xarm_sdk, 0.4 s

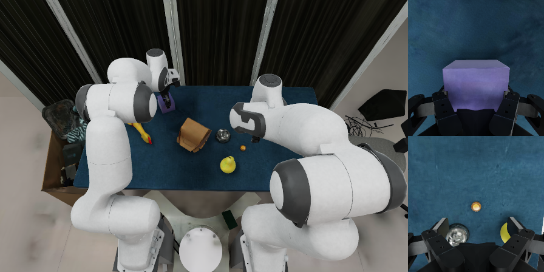R 409 -199 179, 3 0 -100, -100 -1 -3, 85. L 659 233 45, -1 0 -100, -89 -46 0, 60. Camera -161 -26 1090, 51 4 -86, 6 -100 -1
right.set_servo_cartesian([409.3, -199.3, 179.3, -178.0, -0.2, -89.5])
right.set_gripper_position(848)
left.set_servo_cartesian([658.7, 232.5, 44.7, 179.8, 0.4, -62.6])
left.set_gripper_position(602)

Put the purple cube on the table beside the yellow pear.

right.set_servo_cartesian([411.1, -199.7, 178.7, -180.0, 0.3, -87.8])
left.set_servo_cartesian([658.2, 232.6, 45.3, 179.5, 0.0, -62.6])
left.set_gripper_position(199)
